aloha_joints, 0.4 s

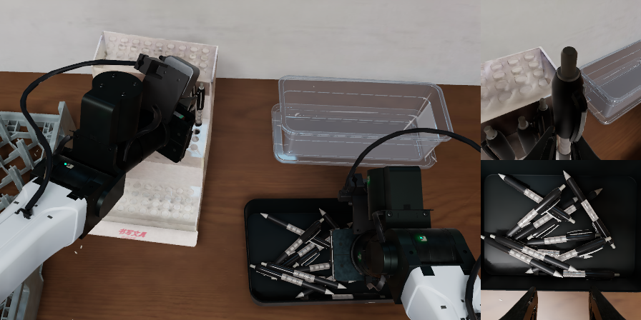R joints 2 76 57 -47 0 0, 305 -246 159, 40 1 -91, 3 -100 1, 33. L joints -26 103 77 7 10 4, 491 -8 265, 77 -54 -34, -58 -82 -2, 9. Camera 2 -7 879, 53 -10 -84, -4 -100 9
[-0.452, 1.805, 1.338, 0.119, 0.167, 0.066, 0.10, 0.035, 1.318, 0.989, -0.819, 0.000, -0.007, 0.34]

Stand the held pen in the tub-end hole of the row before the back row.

[-0.460, 1.820, 1.344, 0.129, 0.170, 0.069, 0.00, 0.035, 1.318, 0.989, -0.819, 0.000, -0.007, 0.36]
